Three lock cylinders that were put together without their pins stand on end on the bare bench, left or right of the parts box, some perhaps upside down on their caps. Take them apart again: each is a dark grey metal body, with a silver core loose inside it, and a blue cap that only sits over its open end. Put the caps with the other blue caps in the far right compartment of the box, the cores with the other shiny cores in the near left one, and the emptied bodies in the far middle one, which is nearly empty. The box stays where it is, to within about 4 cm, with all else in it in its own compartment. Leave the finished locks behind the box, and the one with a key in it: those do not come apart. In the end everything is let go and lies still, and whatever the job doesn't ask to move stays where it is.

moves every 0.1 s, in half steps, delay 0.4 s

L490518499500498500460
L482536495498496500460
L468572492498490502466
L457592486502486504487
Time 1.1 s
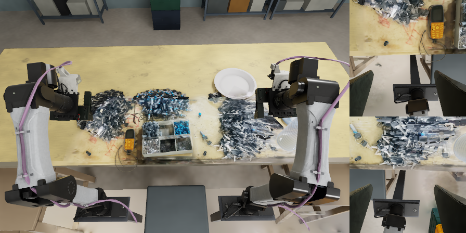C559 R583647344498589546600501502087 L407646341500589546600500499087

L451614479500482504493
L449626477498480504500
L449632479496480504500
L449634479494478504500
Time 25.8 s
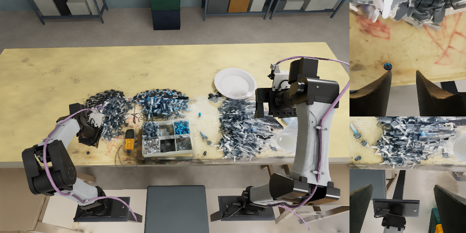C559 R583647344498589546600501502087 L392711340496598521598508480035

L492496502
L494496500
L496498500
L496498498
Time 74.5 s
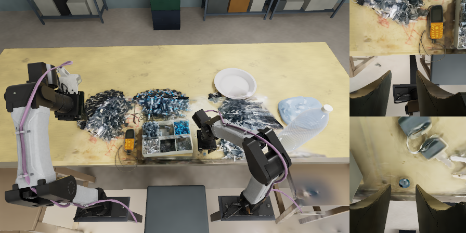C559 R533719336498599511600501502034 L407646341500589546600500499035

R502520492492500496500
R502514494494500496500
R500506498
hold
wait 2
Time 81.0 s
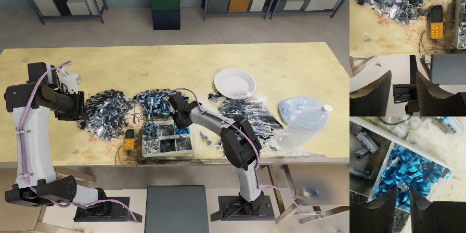C559 R502712366479591536586500551017 L407646341500589546600500499035

hold
hold
R502480504
R506460506
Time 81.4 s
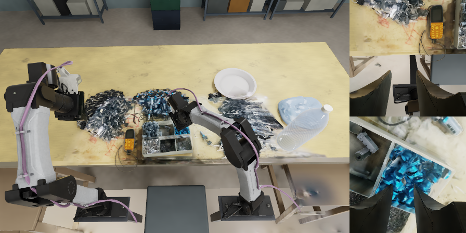C559 R502712367479591536586499551029 L407646341500589546600500499035

R538454534502510502500
R571454560504518504500
R607464591506528506506
R630474607508534506506
R617490596506530506500
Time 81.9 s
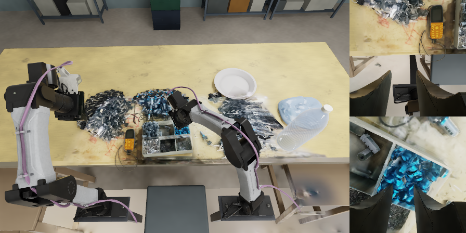C559 R502709367479591536586499551029 L407646341500589546600500499035

R594506579504524504500
R561524551500514502500
R542532532498506500500
R523524515
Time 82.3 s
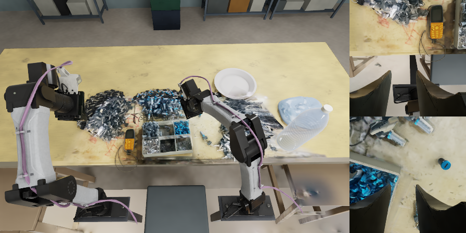C559 R518703382484589543593499536035 L407646341500589546600500499035

R514512507
R510508503
R510508503
R510508503
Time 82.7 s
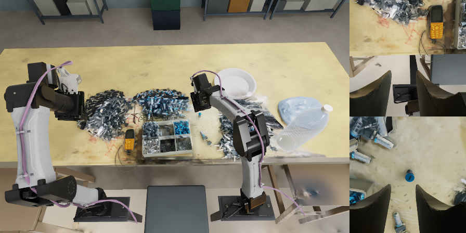C559 R527705391488587547596499527035 L407646341500589546600500499035

R510508503
R508508502
R504506500
R500504498
hold
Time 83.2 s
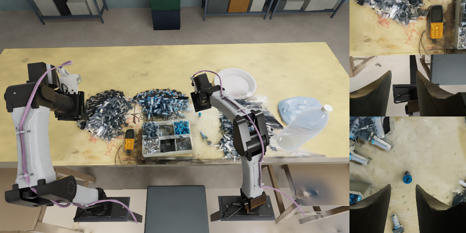C559 R528706392488587547596499527035 L407646341500589546600500499035

hold
hold
hold
R504522498496500498500
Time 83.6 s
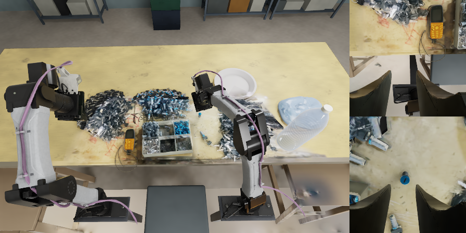C559 R529706392487588546596499527035 L407646341500589546600500499035

R504542498492500498500
R506556496490502497500
R506558496488502497500
R504538494492500496500
R502522496
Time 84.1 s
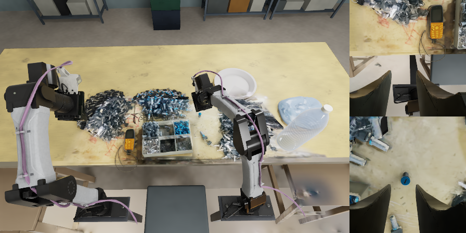C559 R529708392487588546596500528035 L407646341500589546600500499035

R502504500
hold
hold
hold
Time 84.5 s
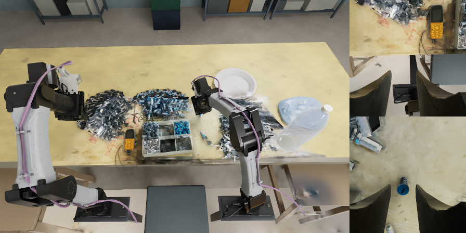C559 R530716391489591541596499527035 L407646341500589546600500499035

R502500498498500500476
R500500498498500500476
R500500500500500500486
R500500500500500500494
R500500498500500500494
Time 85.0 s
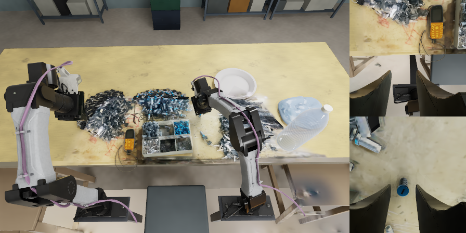C559 R530716392489591541596499528030 L407646341500589546600500499035

R500500498500500500494
R500496498500500500504
R500492498
R500488498
R500482498502500500500
R500468500506500502500
R500456500508500504500
R500442500512500503500
R500428500514500505500
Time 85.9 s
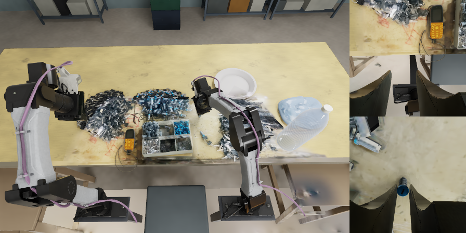C559 R530716391489591541596499528017 L407646341500589546600500499035

R500432500512500505500
R500444498510500503500
R502462494506500502500
R502466494506500502500
R502466494506500502500
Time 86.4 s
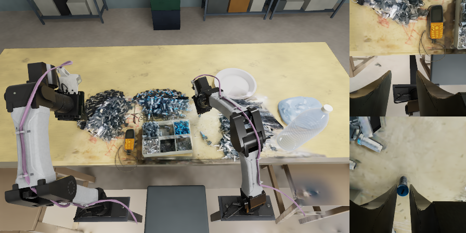C559 R530713392488590543596500528017 L407646341500589546600500499035

R502466494
R502470496
R502482496
R502496496
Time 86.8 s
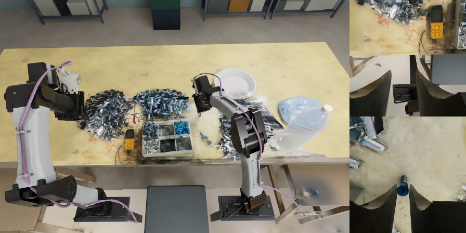C559 R529711392488589544596500528017 L407646341500589546600500499035

R502506496
R500506498
R500504500
hold
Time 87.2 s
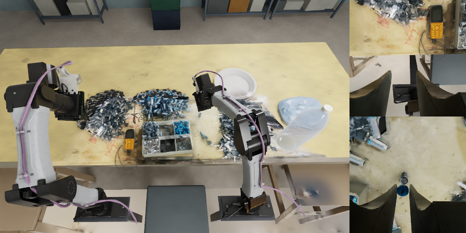C559 R530707392486587547596500528017 L407646341500589546600500499035

hold
R485492491498496500500
R471480481498490498500
R432472458498474498500
R393462442500458498500
R364468429502446500500
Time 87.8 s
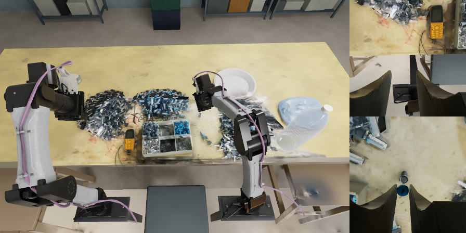C559 R530707391487588546596500528017 L407646341500589546600500499035

R358480427502442502500
R387506442500452502500
R413524454500460502500
R449536475500476502500
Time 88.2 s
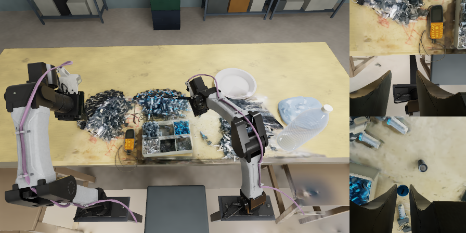C559 R521707382485591539592498540017 L407646341500589546600500499035

R473546485498486500500
R489542491494494498500
R490532493494496498500
R490528495496496500500
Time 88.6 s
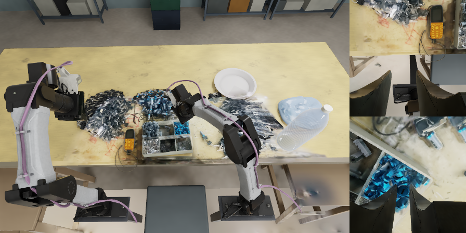C559 R503707373475590535579498562017 L407646341500589546600500499035

R490530495494496500500
R490530493494496498500
R490528495494496498500
R492526494
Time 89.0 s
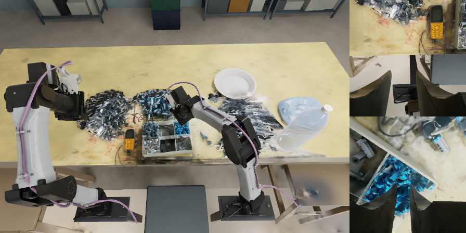C559 R503709372474590535577498564017 L407646341500589546600500499035

R492516496
R492504500
R494498502
R496496504
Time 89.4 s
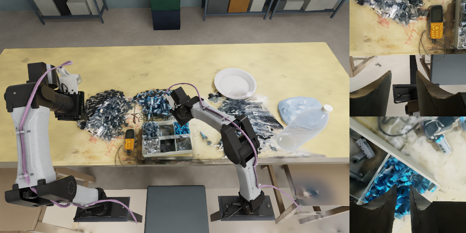C559 R502711372474591533577499564017 L407646341500589546600500499035

R496496504
R496496504
R496496504
R498494504
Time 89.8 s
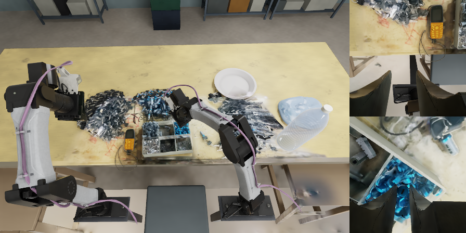C559 R502713371474591531576500565017 L407646341500589546600500499035

R498494504
R500496502
R500498502
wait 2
R500498502502500500514
R500498502502500500512
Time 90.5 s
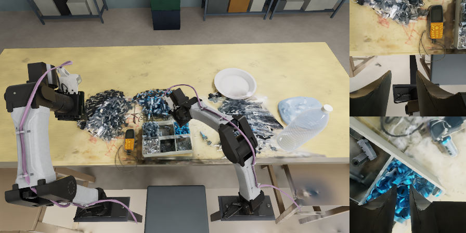C559 R501712371473591532576499565017 L407646341500589546600500499035

R502500500500500500508
hold
hold
hold
R506480502500500504500
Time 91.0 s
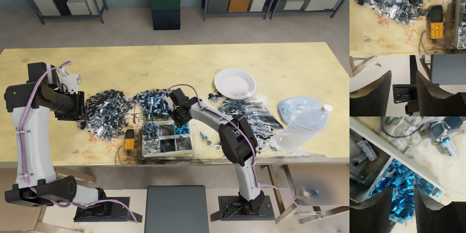C559 R501712372473591532576499565029 L407646341500589546600500499035

R510460505500498508500
R531440518508484532500
R550418535517474555500
R583406548534462572521
R594410543546450576521
R596452529555440565512
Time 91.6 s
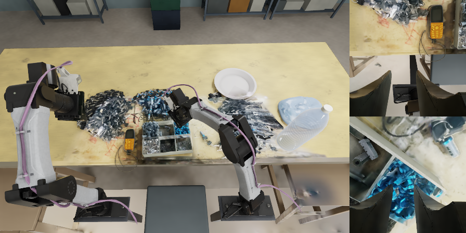C559 R501712372471590531575501567029 L407646341500589546600500499035

R593490519559434555500
R568534500548442540500
R541564488538452530500
R514582469515466517500
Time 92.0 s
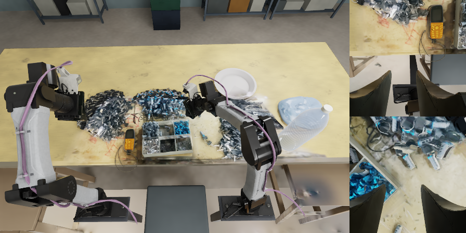C559 R516700386438564545564508577050 L407646341500589546600500499035

R502576462499476510500
R500540470496486506500
R505518480496492504500
R509516482494496502500
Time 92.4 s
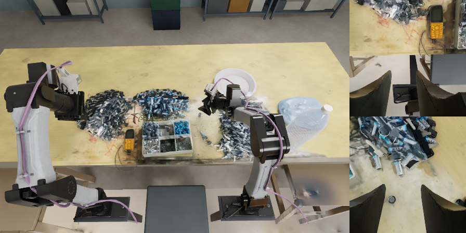C559 R529702394418534545545491589050 L407646341500589546600500499035

R509518483494498502500
R509518485492498502500
R509518483492500502500
R507518486492500502500
